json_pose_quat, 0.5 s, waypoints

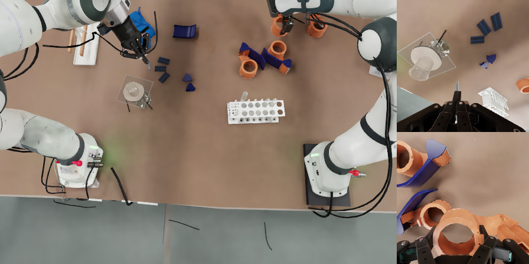R 586 -332 115, -1 0 -100, 99 16 -1, 78. L 321 229 252, -36 -37 -86, 75 -66 -3, 0. Camera -185 8 1154, 25 1 -97, 3 -100 -1
{"right": {"position": [0.586, -0.332, 0.115], "rotation": [0.003, -0.647, -0.763, 0.006], "gripper": 0.078}, "left": {"position": [0.321, 0.229, 0.252], "rotation": [0.097, 0.875, 0.402, -0.250], "gripper": 0.000}}

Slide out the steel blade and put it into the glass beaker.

{"right": {"position": [0.646, -0.421, 0.103], "rotation": [0.004, -0.701, -0.713, 0.005], "gripper": 0.039}, "left": {"position": [0.267, 0.286, 0.253], "rotation": [0.086, 0.908, 0.294, -0.286]}}
